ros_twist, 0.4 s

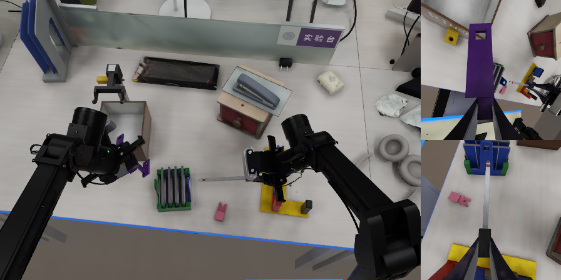R 325 -115 78, -1 60 -80, 100 4 2, 17. L 314 186 184, 24 -35 -91, 38 -82 42, 20. Camera 1 0 953, 44 0 -90, -1 -100 -1

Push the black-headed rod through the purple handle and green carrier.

right_twist: {linear: {x: 0.000, y: 0.000, z: 0.000}, angular: {x: 0.00, y: 0.00, z: 0.00}}
right_gripper: {position: 0.000}
left_twist: {linear: {x: 0.016, y: -0.037, z: 0.029}, angular: {x: -0.31, y: 0.43, z: 0.45}}
left_gripper: {position: 0.000}
